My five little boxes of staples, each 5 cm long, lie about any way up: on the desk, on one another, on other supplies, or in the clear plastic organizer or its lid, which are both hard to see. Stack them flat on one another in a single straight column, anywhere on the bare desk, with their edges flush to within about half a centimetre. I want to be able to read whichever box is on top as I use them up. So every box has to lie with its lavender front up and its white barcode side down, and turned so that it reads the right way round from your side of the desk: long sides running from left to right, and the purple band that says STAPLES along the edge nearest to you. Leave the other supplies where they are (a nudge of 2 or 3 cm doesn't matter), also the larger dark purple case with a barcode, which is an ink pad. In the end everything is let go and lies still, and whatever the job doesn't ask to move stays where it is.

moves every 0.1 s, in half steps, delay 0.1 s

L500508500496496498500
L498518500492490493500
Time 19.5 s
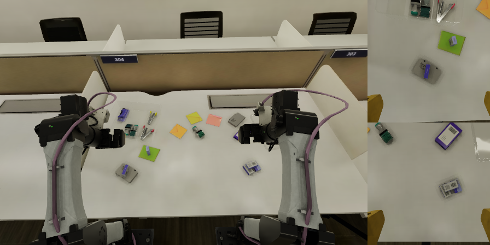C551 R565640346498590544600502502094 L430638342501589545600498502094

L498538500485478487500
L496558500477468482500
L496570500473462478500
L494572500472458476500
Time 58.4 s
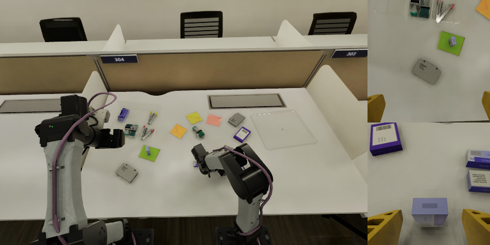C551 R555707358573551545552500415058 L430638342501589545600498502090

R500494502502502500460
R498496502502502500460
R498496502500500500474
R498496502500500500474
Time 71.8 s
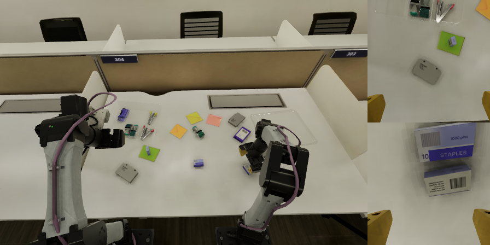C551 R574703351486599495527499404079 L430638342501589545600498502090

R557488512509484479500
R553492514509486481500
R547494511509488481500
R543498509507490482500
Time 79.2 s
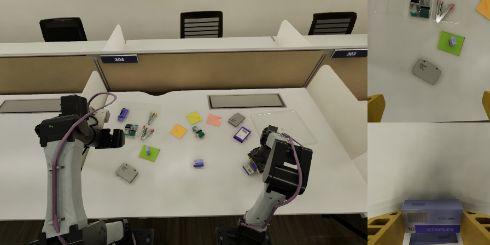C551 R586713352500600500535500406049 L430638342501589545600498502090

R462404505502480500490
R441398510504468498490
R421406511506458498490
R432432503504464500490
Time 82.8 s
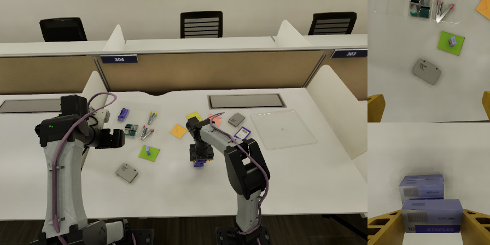C551 R518701354502600498600498506050 L430638342501589545600498502090

R483494509506498506490
R486492505504498504490
R486492503
R488492501
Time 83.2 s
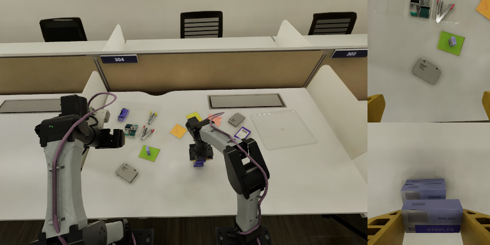C551 R517701355502600499600498507050 L430638342501589545600498502090

R488492501
R488492501
R488492501
R488492501
R488492503
R490492503
R492492503
R494492504
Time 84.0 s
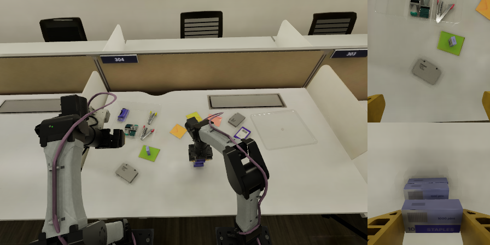C551 R516701355502600499600498508050 L430638342501589545600498502090

R494492506
R494492506
R494492506
R494492506
R494492506
R494494504
R496496500
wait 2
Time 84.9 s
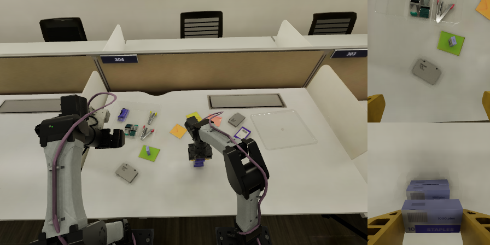C551 R516701355501600500600499508050 L430638342501589545600498502090

R498504498
R496510496
R496516496
R496522494
R499526492
R501526490
R503528492
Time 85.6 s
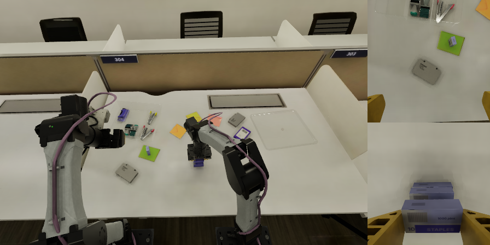C551 R515702356500600502600500509050 L430638342501589545600498502090

R503530492
R503528492
R503522492
R503518492
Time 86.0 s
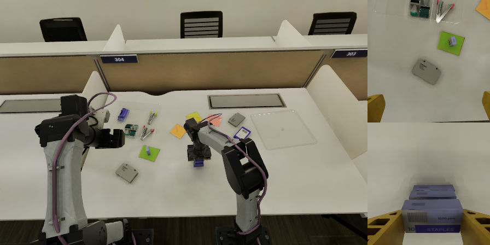C551 R515703356500600502600500509050 L430638342501589545600498502090

R505516490
R505516490
R505516490
R505516490
R505516488
R505516488
R505516490
R505516490
R505516490
R505516490
R505516490
R505514490
R502510494
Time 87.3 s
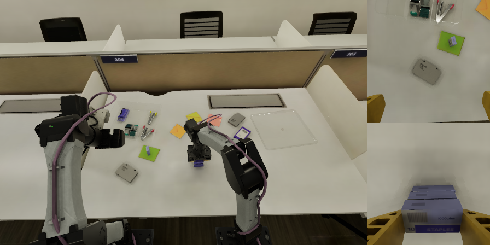C551 R515705355500600501600499509050 L430638342501589545600498502090

R500504498
hold
hold
R500500500500500500532
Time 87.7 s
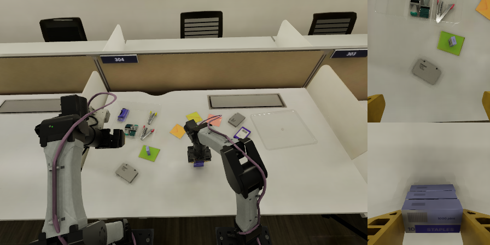C551 R515705355501600501600499508050 L430638342501589545600498502090

R500502498500500500532
R500502498500500500528
hold
hold
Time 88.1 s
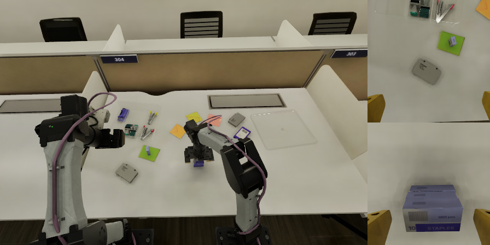C551 R515706355501600501600499508080 L430638342501589545600498502090

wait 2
R500480500
R500462500
R514432497506508496500
R526402500516514495500
R544396497527524490500
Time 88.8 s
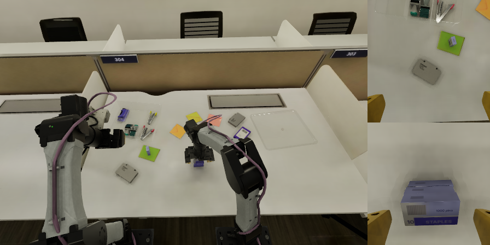C551 R516703354502600499600498507080 L430638342501589545600498502090

R560400498535532484500
R572434497535538480500
R581468491534540476500
R582486496536542474500
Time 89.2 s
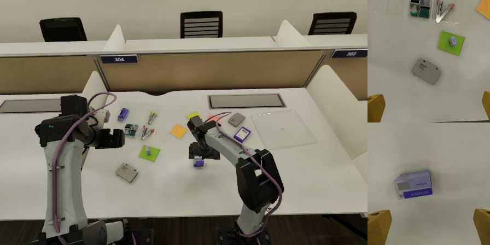C551 R522691352507599513600494493080 L430638342501589545600498502090

R580484505540542477500
R577476513546544477500
R575470517550544479500
R575470517550544477500
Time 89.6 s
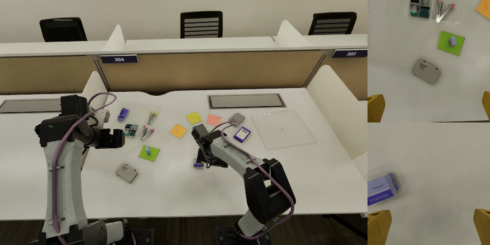C551 R533693348522595521595484474080 L430638342501589545600498502090

R577470515550544477500
R579470515550544477500
R579470513550544477500
R581468514550544477500
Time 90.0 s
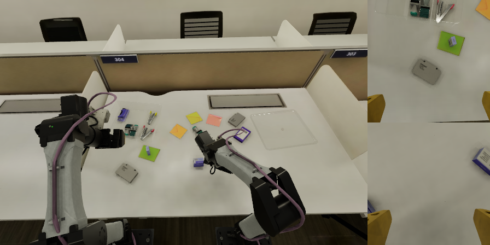C551 R542693346536588532587481454080 L430638342501589545600498502090

R581468512552544475500
R582468510552546475500
R582466508552546475500
R582466508552546475500
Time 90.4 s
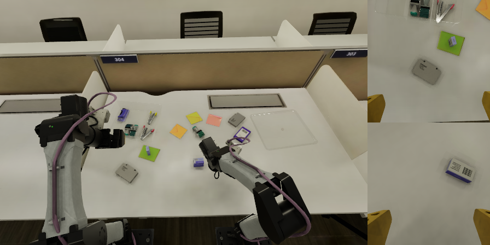C551 R553694345552577537574482435080 L430638342501589545600498502090

R582468506552544473500
R580488505550542473500
R574504505548540475500
R558506508540532479500
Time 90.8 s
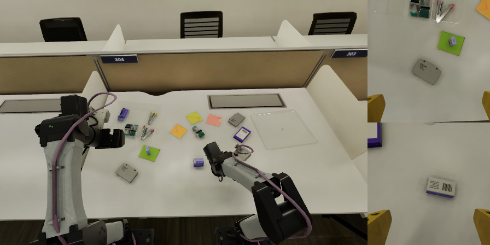C551 R563695344566564539558489419080 L430638342501589545600498502090

R541510511533524484500
R529506516529516488500
R525508514525514488500
R521508511519512489500
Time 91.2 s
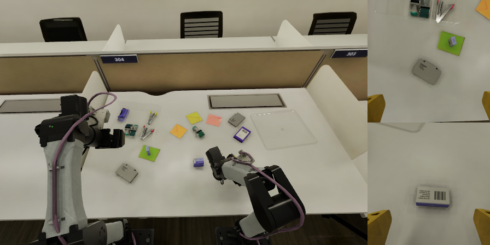C551 R568700344573557538549495413080 L430638342501589545600498502090

R519504509517510489500
R518494507515508491500
R518492507513506491500
R516494507511506491500
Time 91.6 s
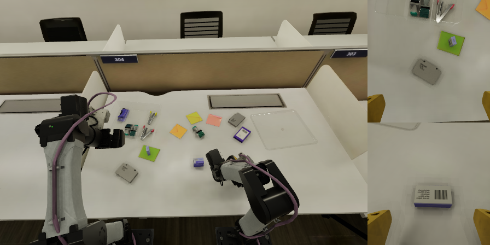C551 R569704344574555538547498412080 L430638342501589545600498502090

R516498505509506491500
R514502503507504490500
R514498503507504490500
R514492503507504490500
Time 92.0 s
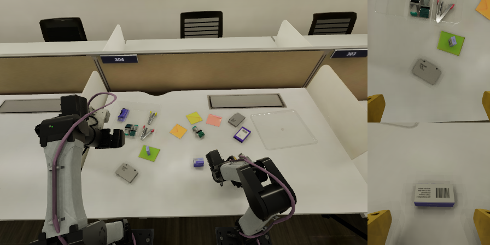C551 R569706345574555538546499411080 L430638342501589545600498502090

R514486505507504490500
R514484503507504490500
R516484503505504490500
R516484501505504488500
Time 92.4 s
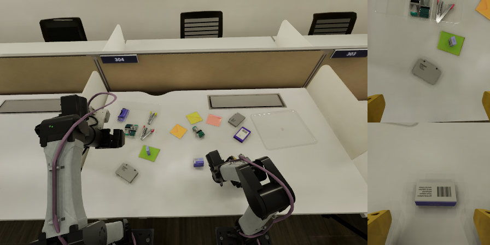C551 R569707345574555539546500411080 L430638342501589545600498502090

R516484501505504488500
R514484501503504488500
R514484501503504488500
R514484501503504490500
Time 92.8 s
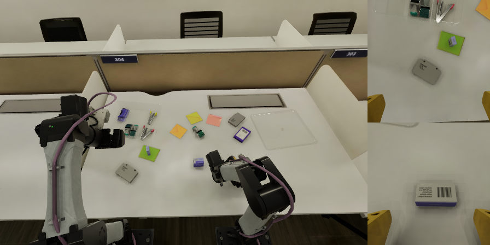C551 R569707345574554539546501411080 L430638342501589545600498502090

R514482501503504490500
R514482501505504490500
R514482501505504490500
R514482501505504490500
R514482501505504490500
R514482501505504490500
R512484501503504490500
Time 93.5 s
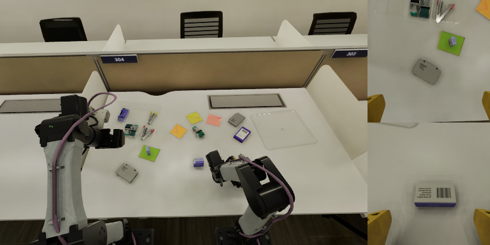C551 R569707345575553539546500411080 L430638342501589545600498502090

R510488501502502494500
R506492500
R502494502
R500494502
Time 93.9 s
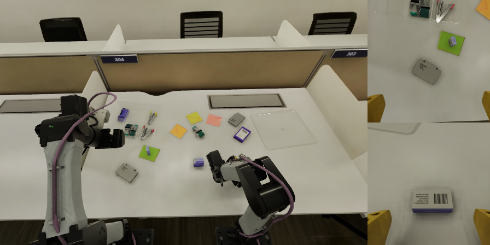C551 R571706345577551538545500411080 L430638342501589545600498502090

R500494502
R500494502
R500494502
R500494502
R500494502
R510500507
R519504511500502498500
R529512514
R527518516
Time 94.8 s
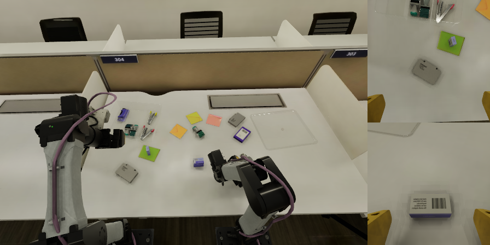C551 R573705345578550537543500410080 L430638342501589545600498502091

R523524516
R515522515
R507522515
R501524512
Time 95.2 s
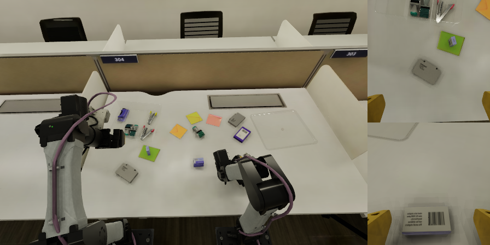C551 R577707347579549536542499409080 L430638342501589545600498502091

R497528510
R498526506
R498526506
R498526504
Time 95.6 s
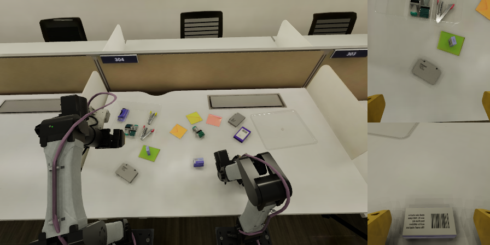C551 R578709348579549537543499410080 L430638342501589545600498502091

R498524502
R496518502
R496514502
R496514502
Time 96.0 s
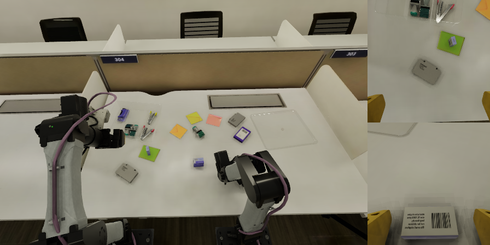C551 R578710348579548537543499410080 L430638342501589545600498502091

R496514502
R496514502
R496514502
R496514502
R496514502
R496510500
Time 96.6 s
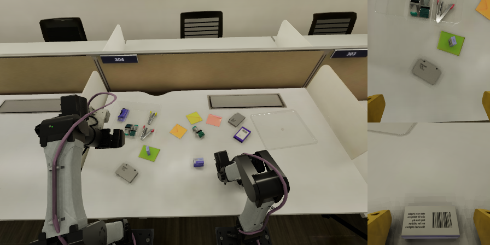C551 R578711348579549537543499410080 L430638342501589545600498502091

R498506500
R498504500
R498504500
hold
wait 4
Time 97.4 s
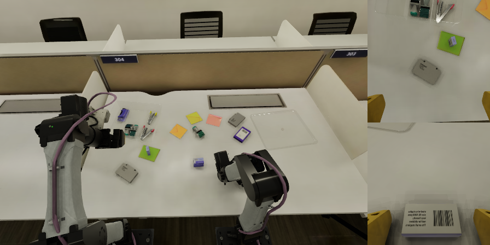C551 R578712348578550537544499410080 L430638342501589545600498502091

hold
hold
hold
R500500500502502500460
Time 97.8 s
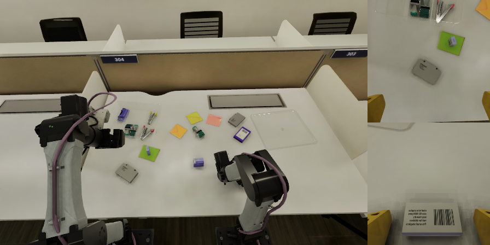C551 R577712348578550537544499410080 L430638342501589545600498502091

R500500500502502500460
R500500500502502500460
R500498500502500500460
R500498500502502500460
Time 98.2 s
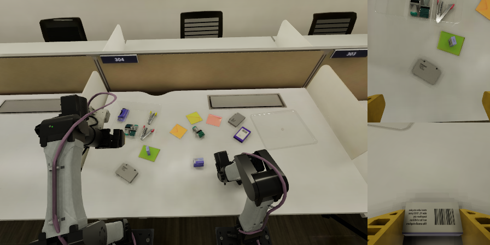C551 R577712348578550537544499410049 L430638342501589545600498502091

R500498500502500500460
R498484498500500506490
R496468498499500512490
R488444493498498526490
R482422495499498538490
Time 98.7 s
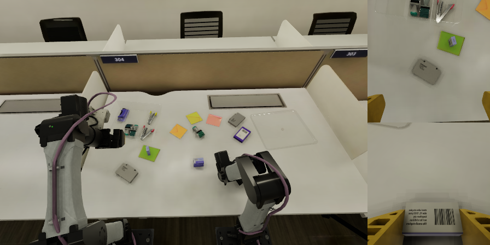C551 R577711347576553537544498410049 L430638342501589545600498502091

R478432495497498546490
R475454488491496549490
R471488478484494551490
R470504476482494553490
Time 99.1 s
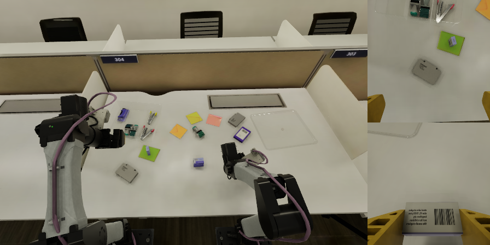C551 R575700347563567538544509411049 L430638342501589545600498502091

R465502482488494555490
R462496491492494556490
R460490495496492556490
R460488497498492556490
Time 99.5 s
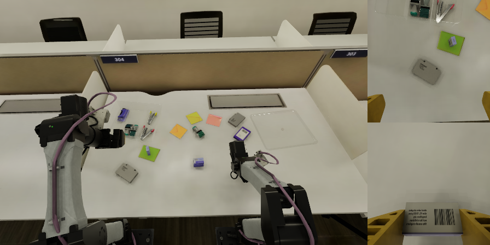C551 R572702343544584532541513410049 L430638342501589545600498502091

R468486502516534557490
R474484506530576556490
R479482511540614557490
R487478513546636557490
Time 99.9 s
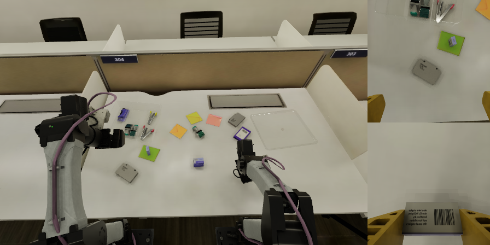C551 R569703342527592529518525405049 L430638342501589545600498502091

R485476511532604556490
R479476509518566555490
R474476506508532557490
R468476504504514556490
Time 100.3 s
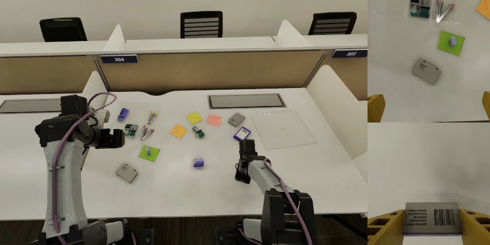C551 R568703341518594528466533412049 L430638342501589545600498502091

R462478501502504558490
R458480497500498558490
R458482497498494558490
R456484497498490556490
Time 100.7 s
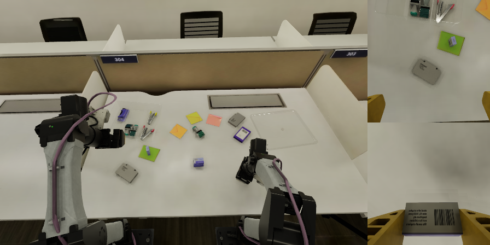C551 R565702341494596528452521415049 L430638342501589545600498502091

R456492497498488556490
R454500495498486556490
R462510497501488546490
R470510502504490532490
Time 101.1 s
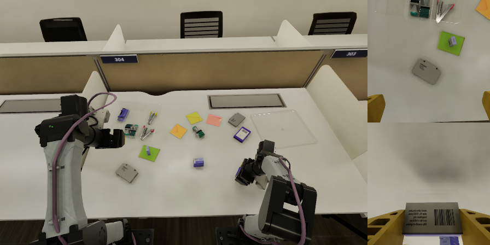C551 R562705339470593523449505414049 L430638342501589545600498502091

R476508506506492522490
R481508507507492517490
R486508503505494514490
R488508501505496510490
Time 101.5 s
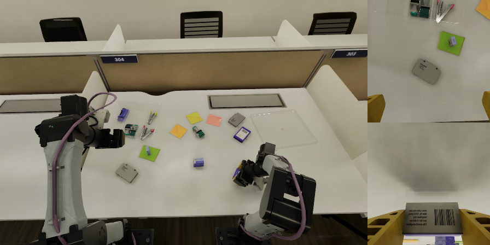C551 R560708339460589522451500413049 L430638342501589545600498502091

R490508501506496506490
R490510501506496506490
R492510503504498504490
R492504503504498504490
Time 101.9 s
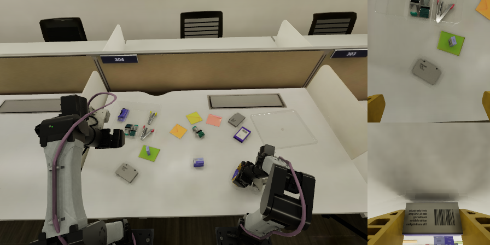C551 R559710339458588523451499413049 L430638342501589545600498502091

R494498504504498504490
R494496502504498504490
R492496501502498504490
R492496499502498506490
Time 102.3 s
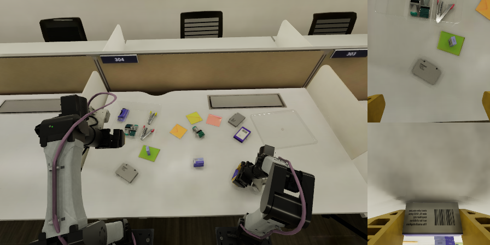C551 R559711339459588524451501413049 L430638342501589545600498502091

R492496499502498506490
R492494497502498506490
R492494499
R492494499
R492494499
R492494499
R492494497
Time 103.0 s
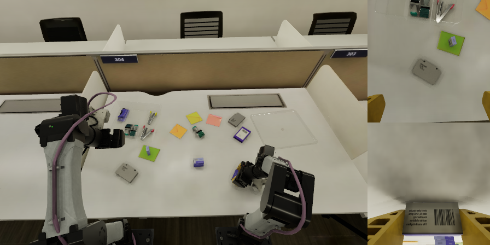C551 R559711339458588524451500413049 L430638342501589545600498502091

R492494497
R494496498
R496496498
R496496498
